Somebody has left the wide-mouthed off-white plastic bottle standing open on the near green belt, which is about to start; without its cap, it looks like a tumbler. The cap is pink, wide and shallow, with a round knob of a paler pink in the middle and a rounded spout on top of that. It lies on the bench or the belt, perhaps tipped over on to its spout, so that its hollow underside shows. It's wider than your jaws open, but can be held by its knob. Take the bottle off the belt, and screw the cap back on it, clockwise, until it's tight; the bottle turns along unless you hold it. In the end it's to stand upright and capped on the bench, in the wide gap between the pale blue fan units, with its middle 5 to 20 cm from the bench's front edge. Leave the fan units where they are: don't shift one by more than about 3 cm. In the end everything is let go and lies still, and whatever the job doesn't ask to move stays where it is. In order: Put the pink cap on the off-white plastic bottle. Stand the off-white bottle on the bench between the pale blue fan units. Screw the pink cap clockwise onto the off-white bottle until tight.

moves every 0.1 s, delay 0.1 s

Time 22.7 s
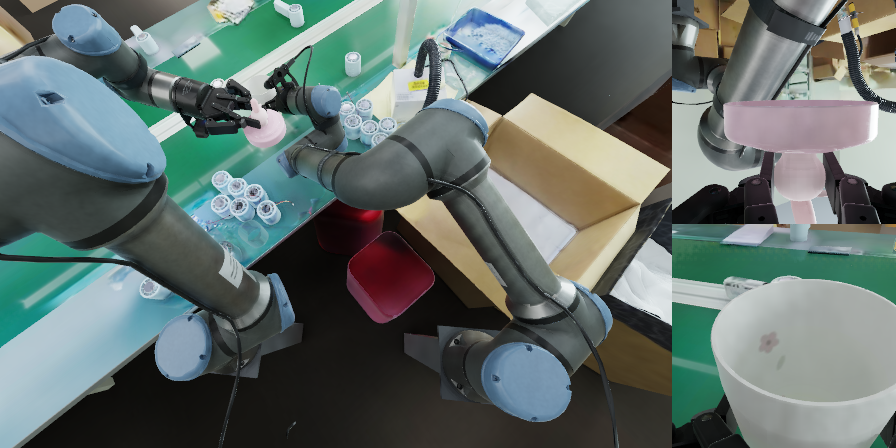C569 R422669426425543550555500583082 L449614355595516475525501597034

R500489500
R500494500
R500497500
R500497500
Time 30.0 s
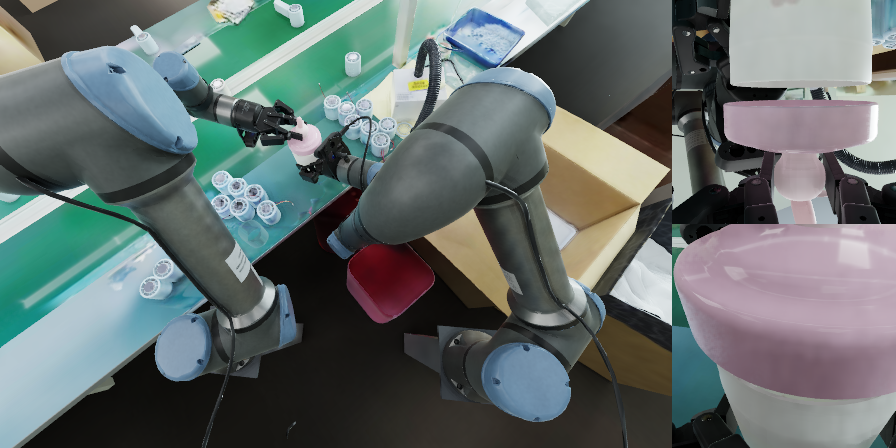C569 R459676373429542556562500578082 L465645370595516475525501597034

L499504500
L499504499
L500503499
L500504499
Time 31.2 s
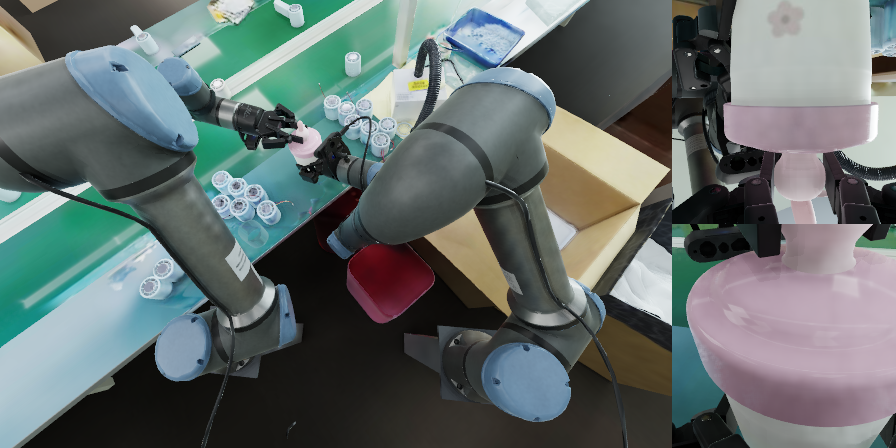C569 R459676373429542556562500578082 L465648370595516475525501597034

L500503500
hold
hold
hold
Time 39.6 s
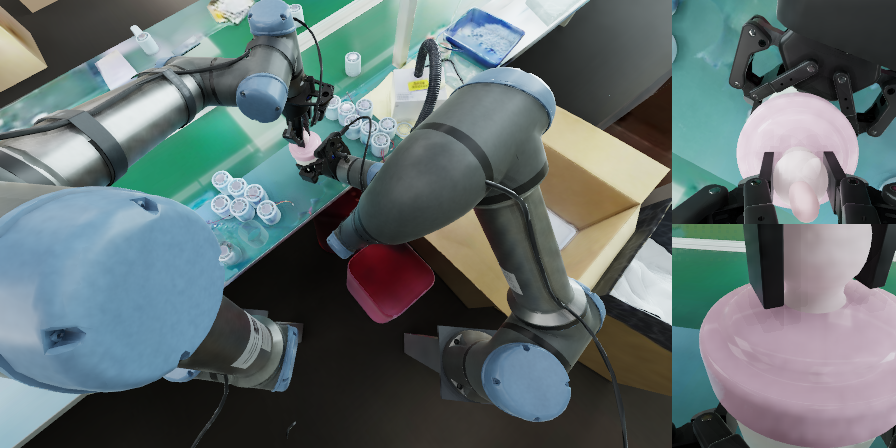C569 R459675373429542556562500578082 L463655371500600500470500405035

R501500500500501500505 L499499500500500500526
R505499497500501500505 L500494500500500500526
R508497493 L500489500500500500520
R512495490 L500485500500500500507
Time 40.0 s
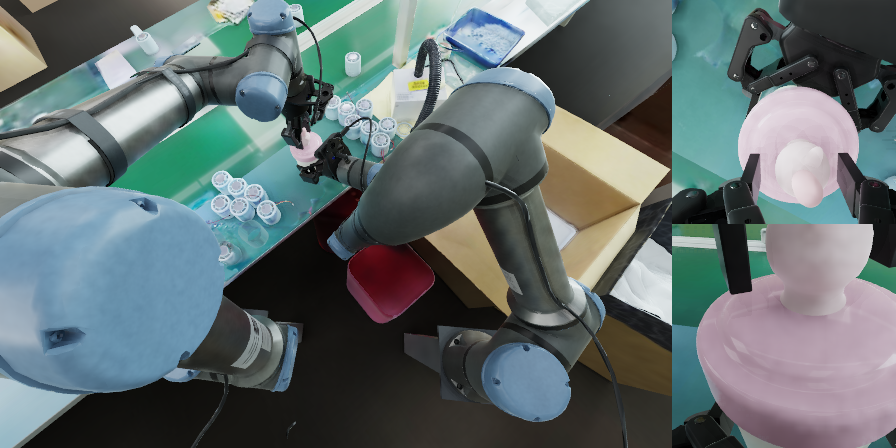C569 R460676373430543557563500578087 L463654371500600500470500405057

R509495493 L500489500
R509495493 L501489500
R508494493 L501488500
R510493491 L501486500
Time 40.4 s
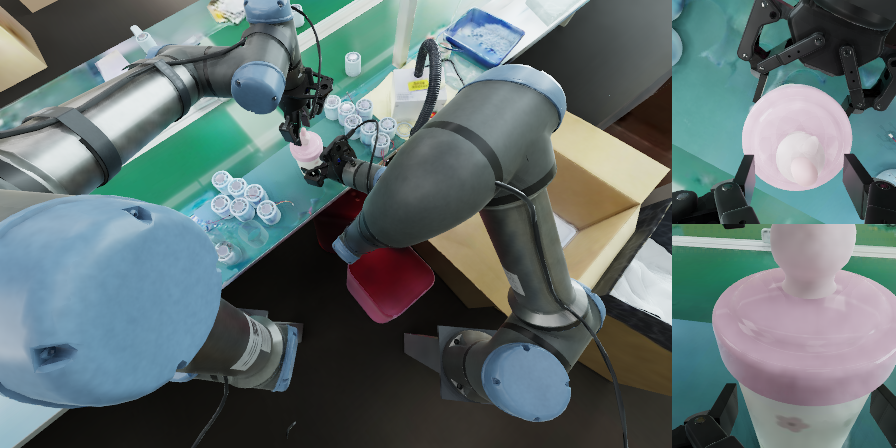C569 R464675370430543557563500578087 L463649371500600499470499405061

R508494493 L500488500
R509492493 L500488500
R509490493 L500486500
R510487492 L500484500
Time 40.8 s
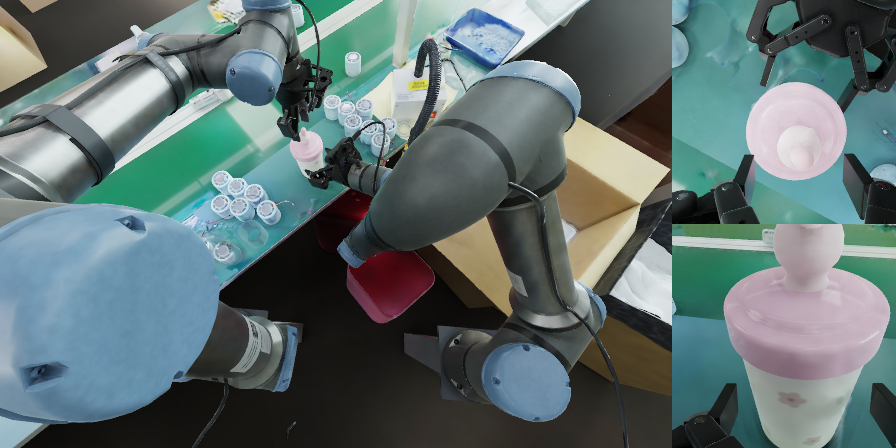C569 R468673367430543557563500578087 L463645371500600499470499405061

R507490494 L500488499
R506489496 L500489499
R505487496 L500488500
R506484495 L500485500
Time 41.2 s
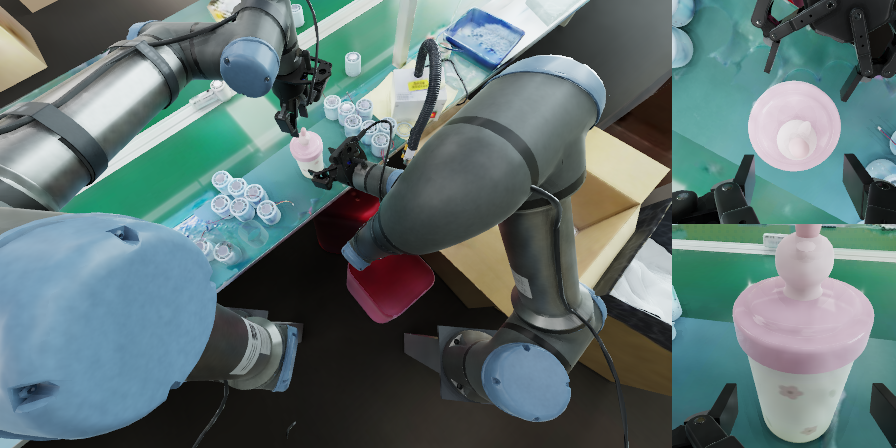C569 R470670365430543557563500578087 L463641371500600499470499405061

R504488496 L500489500
R502493499 L500494500
R500498500
hold
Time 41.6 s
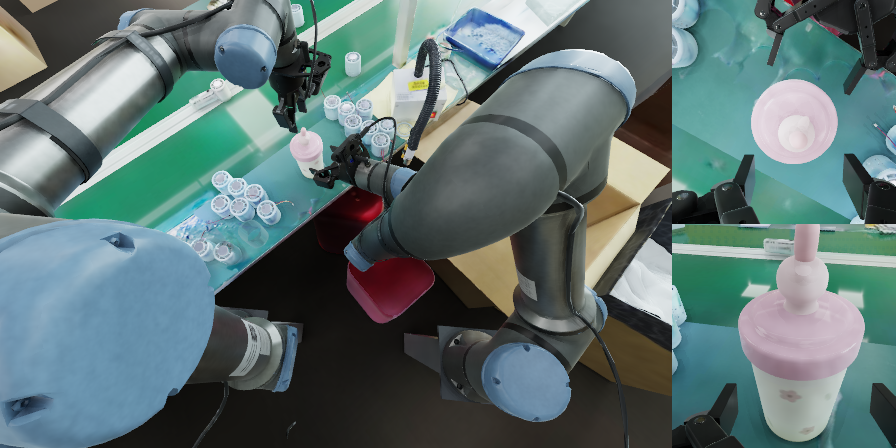C569 R472666364430543557563500578087 L463637371500600500470500405061

hold
hold
hold
hold
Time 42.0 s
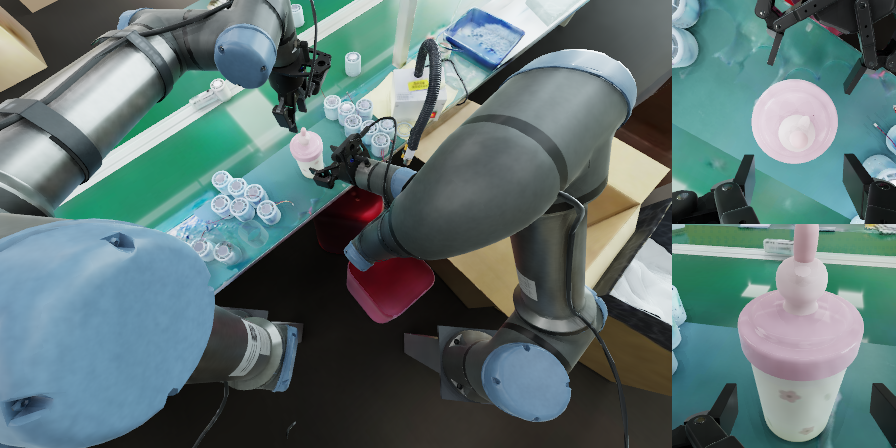C569 R472666364430543557563500578087 L463637371500600500470500405061

hold
hold
hold
hold
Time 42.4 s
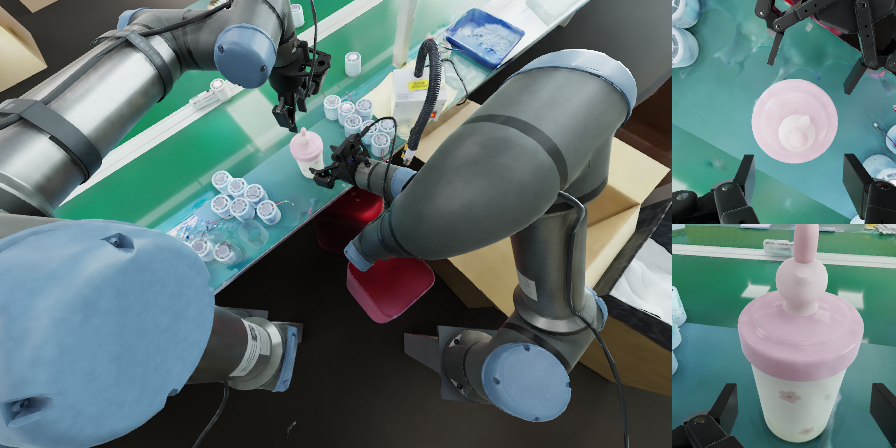C569 R472666364430542557563500578087 L463637371500600500470500405061

hold
hold
hold
hold
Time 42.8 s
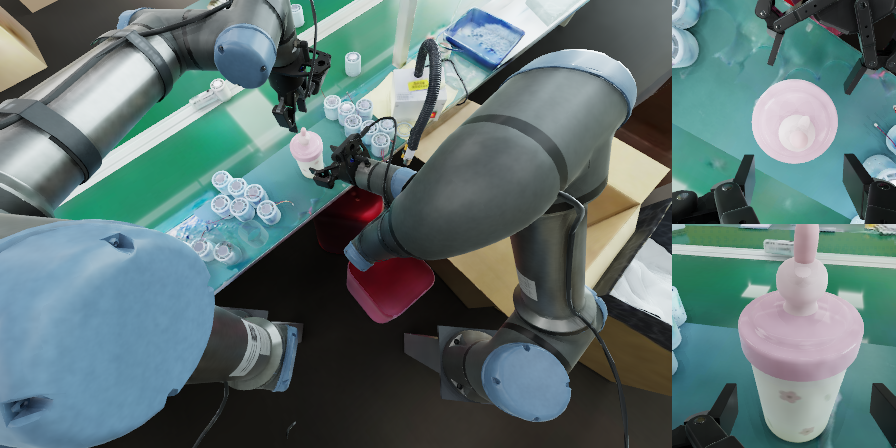C569 R472666364430542557563500578087 L463637371500600500470500405061

done
